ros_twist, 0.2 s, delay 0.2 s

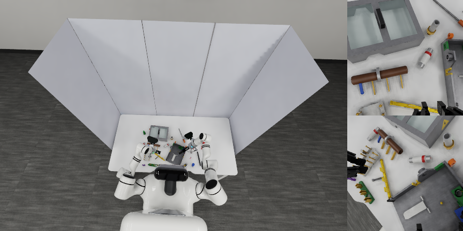R 349 -86 108, -10 46 -88, 61 -67 -42, 61. L 330 138 115, 24 -22 -95, -32 -94 14, 22. Camera -82 -11 1504, 50 2 -87, 6 -100 1

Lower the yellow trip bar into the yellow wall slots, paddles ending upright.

right_twist: {linear: {x: 0.000, y: 0.000, z: 0.000}, angular: {x: 0.00, y: 0.00, z: 0.00}}
right_gripper: {position: 0.061}
left_twist: {linear: {x: -0.134, y: 0.085, z: -0.110}, angular: {x: 0.12, y: -0.35, z: -0.38}}
left_gripper: {position: 0.018}
